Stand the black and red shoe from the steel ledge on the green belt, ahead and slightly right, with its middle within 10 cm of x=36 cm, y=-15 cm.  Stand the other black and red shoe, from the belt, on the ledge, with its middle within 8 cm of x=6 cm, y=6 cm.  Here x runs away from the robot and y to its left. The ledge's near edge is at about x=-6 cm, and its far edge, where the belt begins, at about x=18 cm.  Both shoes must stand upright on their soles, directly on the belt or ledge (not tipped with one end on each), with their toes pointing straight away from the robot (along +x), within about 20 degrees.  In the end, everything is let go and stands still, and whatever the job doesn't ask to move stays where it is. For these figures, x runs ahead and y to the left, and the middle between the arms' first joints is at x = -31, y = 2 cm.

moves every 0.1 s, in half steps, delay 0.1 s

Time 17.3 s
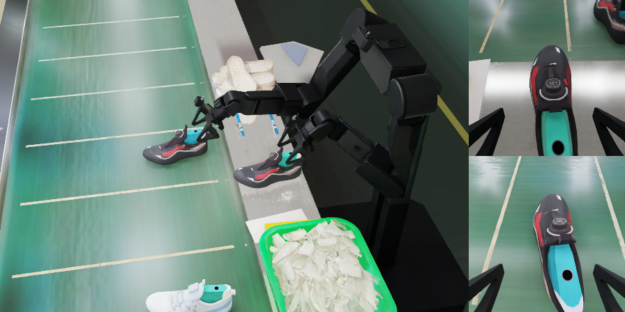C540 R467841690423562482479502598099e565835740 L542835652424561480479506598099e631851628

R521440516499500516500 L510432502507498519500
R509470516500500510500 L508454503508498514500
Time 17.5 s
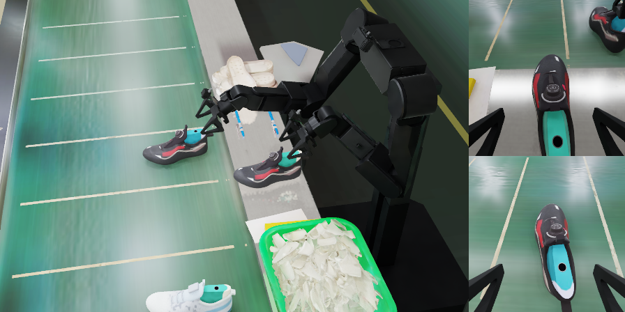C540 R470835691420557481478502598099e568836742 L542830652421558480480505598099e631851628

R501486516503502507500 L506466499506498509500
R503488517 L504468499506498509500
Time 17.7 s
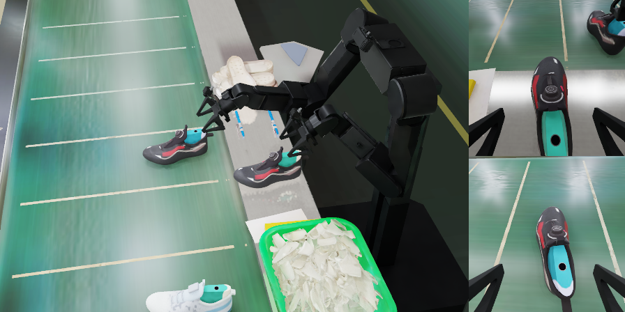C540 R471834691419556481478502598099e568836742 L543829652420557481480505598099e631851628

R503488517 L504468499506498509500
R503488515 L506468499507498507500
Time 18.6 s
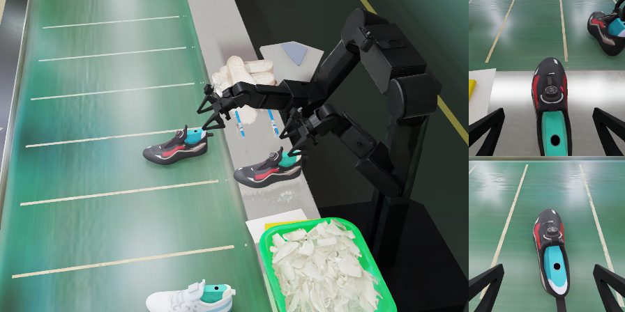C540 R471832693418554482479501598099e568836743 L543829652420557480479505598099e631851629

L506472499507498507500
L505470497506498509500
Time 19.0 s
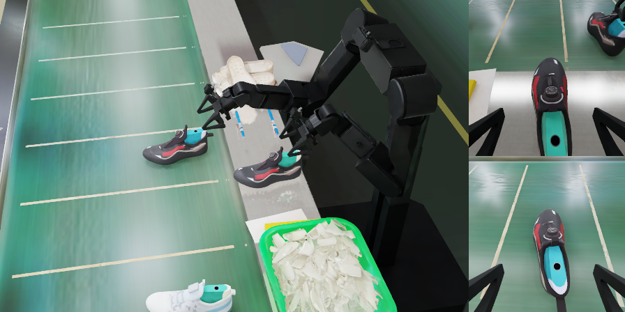C540 R471832693418554482479501598099e569836743 L543829652420556480479505598099e631851629

L505470497506498509500
L504470499507498507500
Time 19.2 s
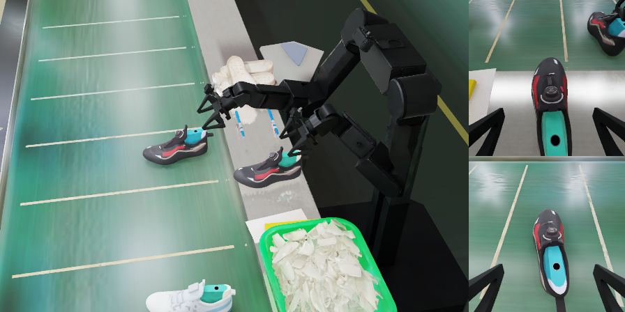C540 R471832693418554482479500598099e569836743 L543829652420557480479505598099e631851629

L506472499507498507500
L505470497506498509500
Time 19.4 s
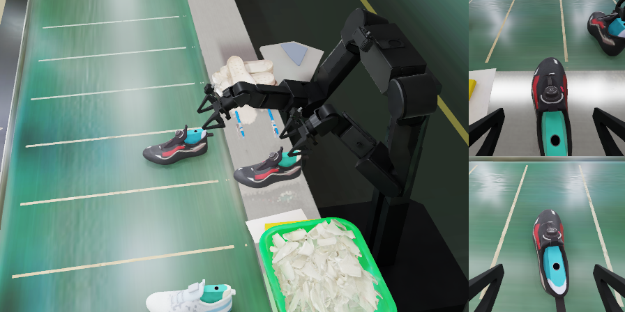C540 R471832693418554482479500598099e569836743 L543829652420557480479505598099e631851629

L504470499506498509500
L506472499507498507500
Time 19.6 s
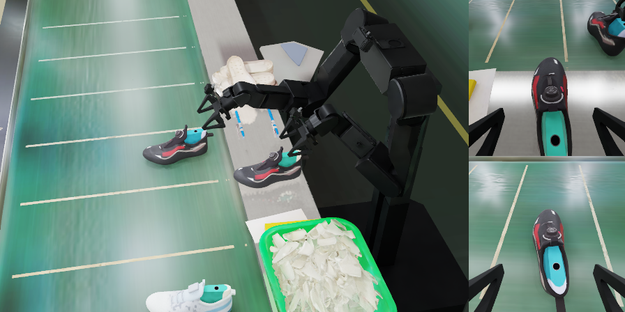C540 R471832693418554482479500598099e569836743 L543829652420556480479505598099e631851629

L506472499507498507500
L504470499507498507500
L506472499507498507500
L505470497506498509500
L504470499506498509500
L506472499507498507500
L506472499507498507500
L506470499507498507500
L506470499507498507500
L504470499506498509500
L504470499506498509500
L506472499507498507500
done
